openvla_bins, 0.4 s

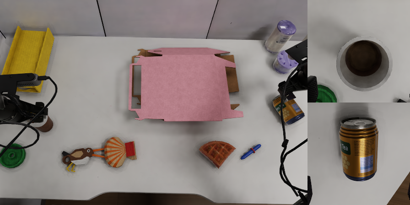R 428 -34 797, 15 41 90, 91 -41 4, 90. L -362 34 772, -1 16 99, 100 -1 2, 86. Camera 863, 1 -40 -91

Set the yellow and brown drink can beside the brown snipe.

134 132 146 119 124 127 217 128 128 128 128 128 128 217
